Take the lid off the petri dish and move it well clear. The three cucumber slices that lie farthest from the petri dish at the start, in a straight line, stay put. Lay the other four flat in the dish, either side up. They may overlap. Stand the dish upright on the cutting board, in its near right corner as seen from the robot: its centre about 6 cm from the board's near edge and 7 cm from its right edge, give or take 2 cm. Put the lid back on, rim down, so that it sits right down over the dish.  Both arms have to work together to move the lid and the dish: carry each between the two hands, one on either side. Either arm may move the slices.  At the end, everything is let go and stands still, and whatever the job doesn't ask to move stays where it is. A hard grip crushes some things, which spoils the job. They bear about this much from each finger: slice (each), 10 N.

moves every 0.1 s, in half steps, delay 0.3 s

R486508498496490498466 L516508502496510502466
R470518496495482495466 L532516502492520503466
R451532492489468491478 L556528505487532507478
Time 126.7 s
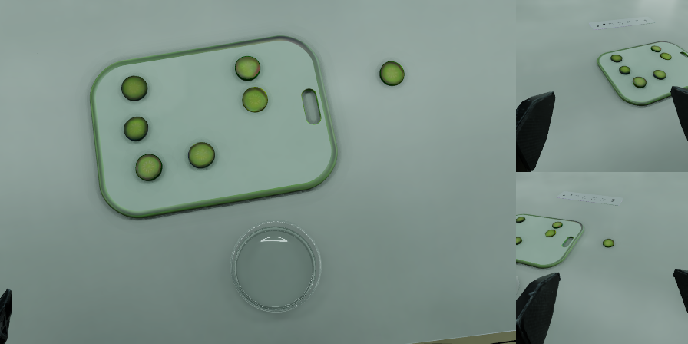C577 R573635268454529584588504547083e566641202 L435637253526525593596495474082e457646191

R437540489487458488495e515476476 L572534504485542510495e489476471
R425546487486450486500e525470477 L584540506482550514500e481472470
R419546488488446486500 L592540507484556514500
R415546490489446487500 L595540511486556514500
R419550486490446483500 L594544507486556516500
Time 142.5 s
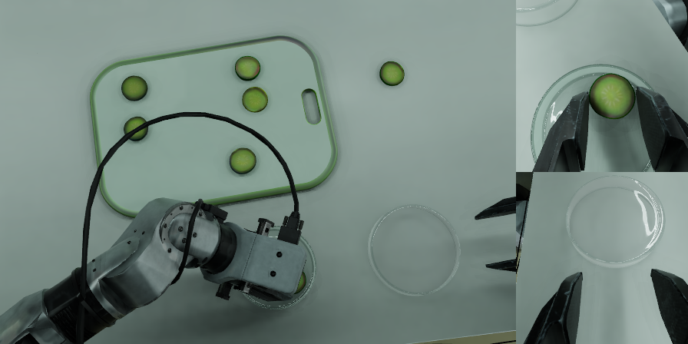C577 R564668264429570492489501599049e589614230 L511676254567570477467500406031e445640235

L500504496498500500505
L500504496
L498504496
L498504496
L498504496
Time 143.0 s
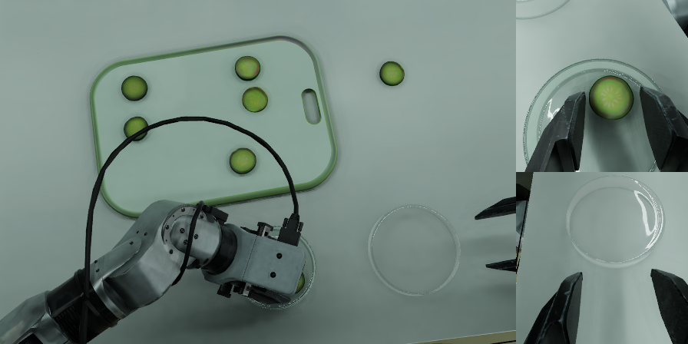C577 R564668264429570492489501599049e589614230 L512677254567570477467500406037e446640234

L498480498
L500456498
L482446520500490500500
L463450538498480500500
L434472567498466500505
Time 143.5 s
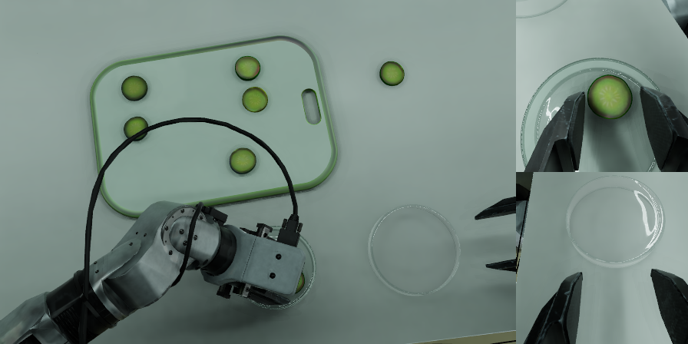C577 R564668264429570492489501599049e589614230 L511675254567571478468501405037e444639234

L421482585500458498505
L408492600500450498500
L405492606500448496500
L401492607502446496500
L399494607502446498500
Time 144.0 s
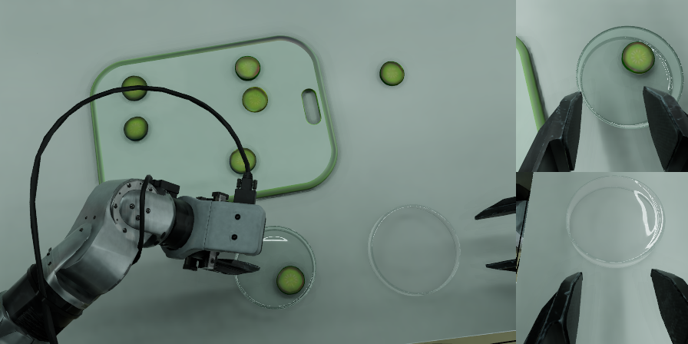C577 R564668264429570492489501599049e589614230 L498670267569572494491500400042e440635233

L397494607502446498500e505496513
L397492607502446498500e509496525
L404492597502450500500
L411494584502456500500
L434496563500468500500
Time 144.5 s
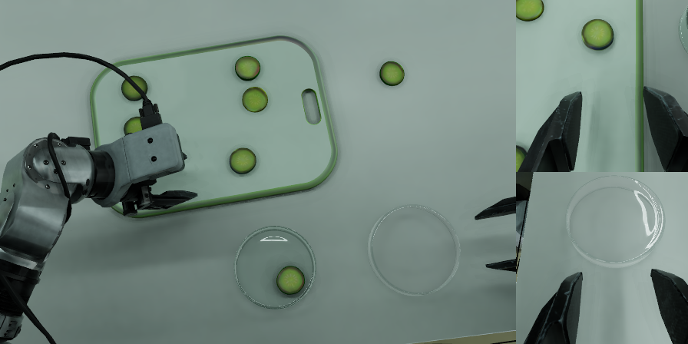C577 R564668264429570492489501599049e589614230 L478670289568570520530499404042e439633234

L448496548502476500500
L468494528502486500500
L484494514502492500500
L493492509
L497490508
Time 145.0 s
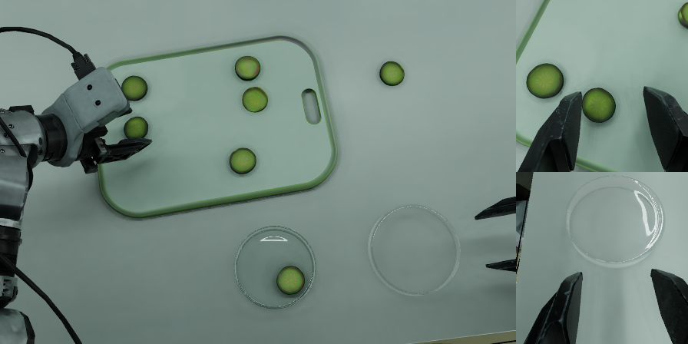C577 R564668264429570492489501599049e589614230 L465671301561571534550498413042e440632239

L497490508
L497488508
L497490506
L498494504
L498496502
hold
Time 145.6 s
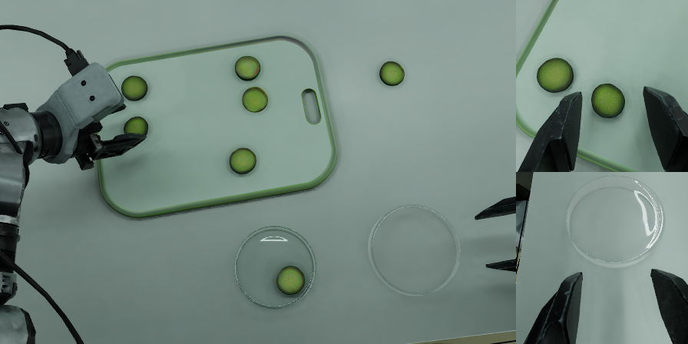C577 R564668264429570492489501599049e589614230 L464670302561571535551499414042e441632240

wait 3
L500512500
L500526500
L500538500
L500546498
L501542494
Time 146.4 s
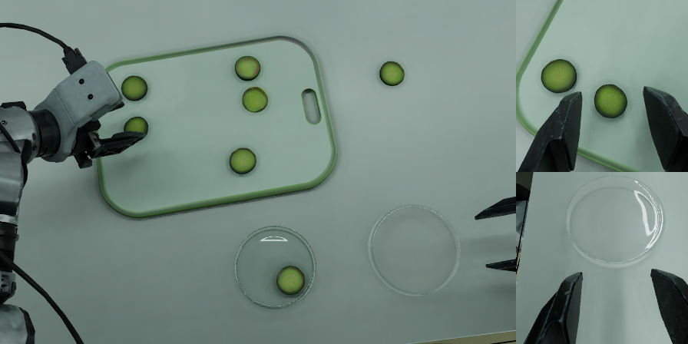C577 R564668264429570492489501599049e589614230 L464670303561571536551500414042e441632240

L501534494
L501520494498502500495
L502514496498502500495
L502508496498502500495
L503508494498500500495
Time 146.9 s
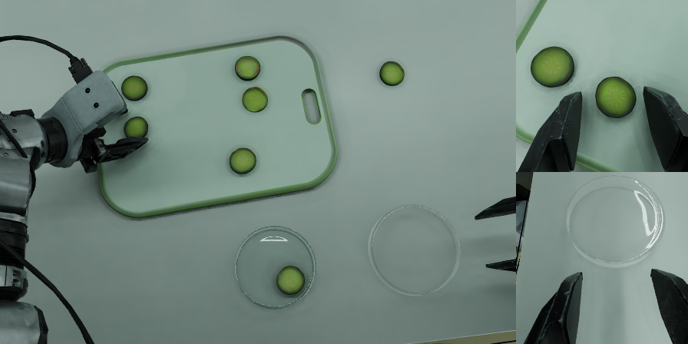C577 R564668264429570492489501599049e589614230 L464677303561571536551500414040e443633241

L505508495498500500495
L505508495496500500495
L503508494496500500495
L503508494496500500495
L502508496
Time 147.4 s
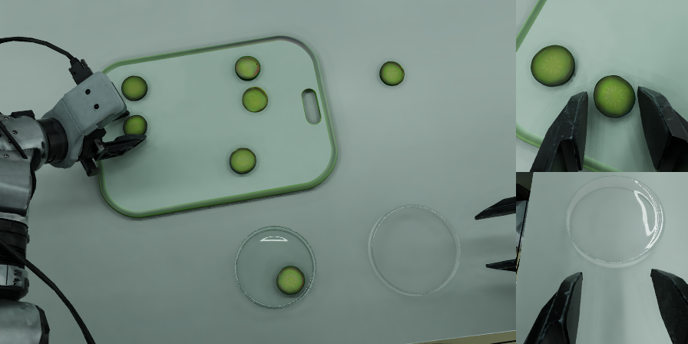C577 R564668264429570492489501599049e589614230 L464677303560571537551501414032e443634241

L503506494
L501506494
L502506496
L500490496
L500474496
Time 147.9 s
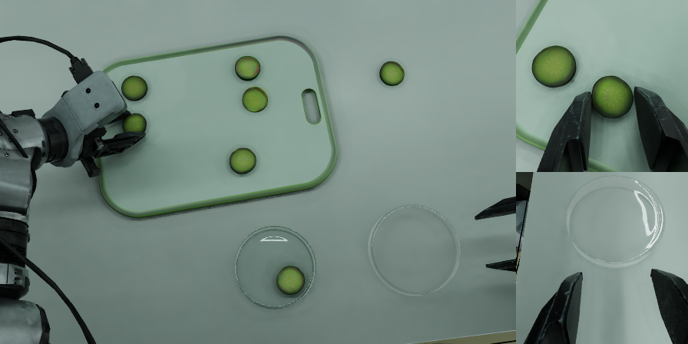C577 R564668264429570492489501599049e589614230 L464677303560571537552501414028e443633241

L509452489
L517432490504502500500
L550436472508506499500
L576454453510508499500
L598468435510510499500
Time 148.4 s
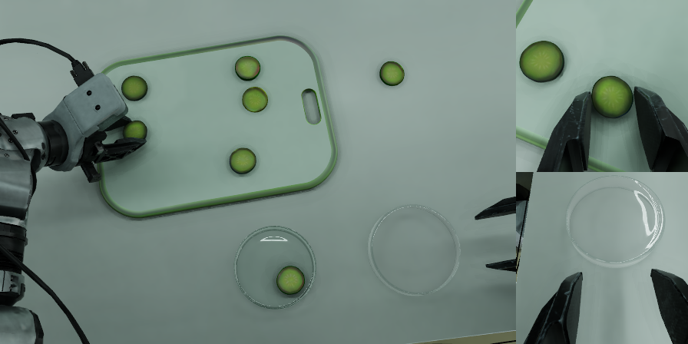C577 R564668264429570492489501599049e589614230 L465674300560573533551497414028e441634238

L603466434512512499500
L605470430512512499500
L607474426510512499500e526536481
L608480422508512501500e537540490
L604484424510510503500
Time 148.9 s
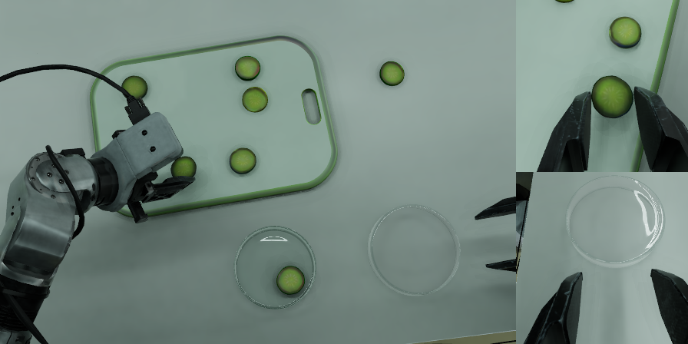C577 R564668264429570492489501599049e589614230 L485670284563572529544496411028e441638230

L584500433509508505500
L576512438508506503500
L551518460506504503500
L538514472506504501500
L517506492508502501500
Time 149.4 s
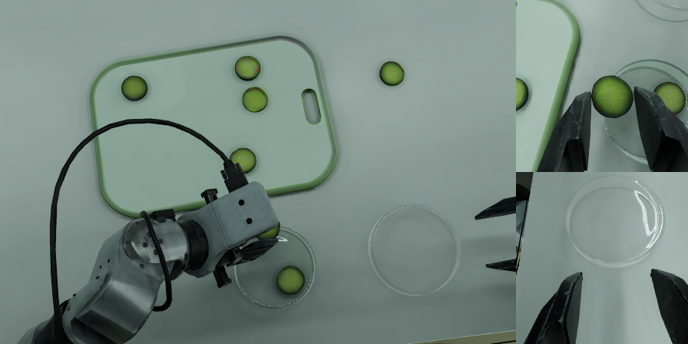C577 R564668264429570492489501599049e589614230 L507669266566571523537496407028e449645228

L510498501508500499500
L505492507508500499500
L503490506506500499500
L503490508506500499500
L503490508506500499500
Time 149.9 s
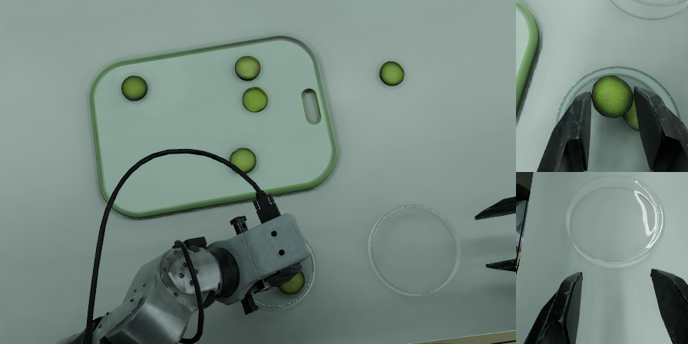C577 R564668264429570492489501599049e589614230 L512672262566572522535497407028e452648226

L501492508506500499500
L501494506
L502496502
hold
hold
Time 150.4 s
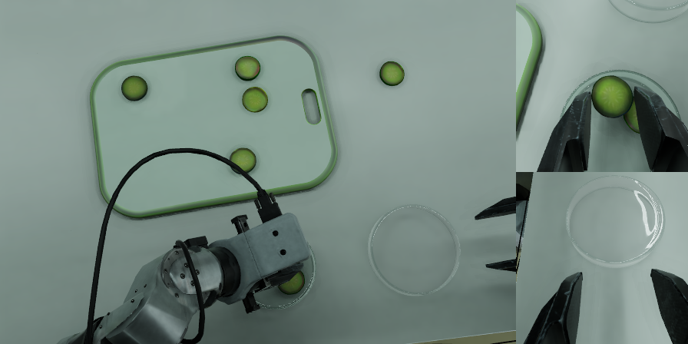C577 R564668264429570492489501599049e589614230 L512671262566571524535499406028e452648226

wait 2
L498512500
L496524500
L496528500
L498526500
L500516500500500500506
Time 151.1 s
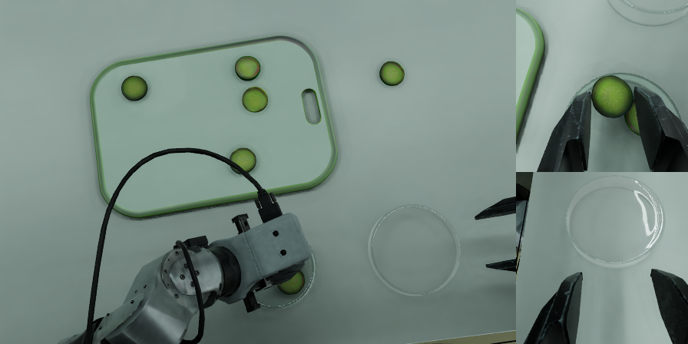C577 R564668264429570492489501599049e589614230 L512672263566571525535499406028e452648225

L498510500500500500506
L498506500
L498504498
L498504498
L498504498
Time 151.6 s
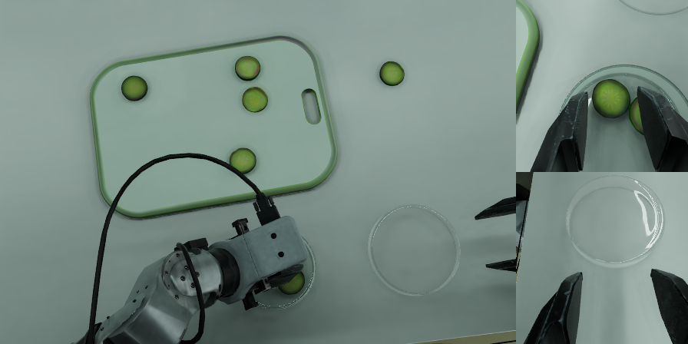C577 R564668264429570492489501599049e589614230 L512675263566570525535500406033e451648223

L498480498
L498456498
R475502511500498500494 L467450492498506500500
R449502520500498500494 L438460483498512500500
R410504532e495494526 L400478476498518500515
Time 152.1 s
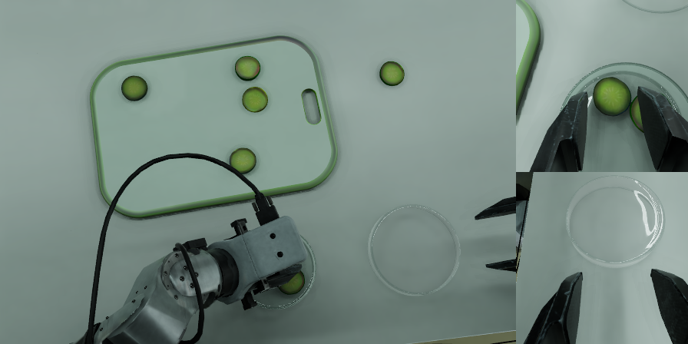C577 R564668264429570492489501599049e589614230 L511673264565571527536502407033e448646222

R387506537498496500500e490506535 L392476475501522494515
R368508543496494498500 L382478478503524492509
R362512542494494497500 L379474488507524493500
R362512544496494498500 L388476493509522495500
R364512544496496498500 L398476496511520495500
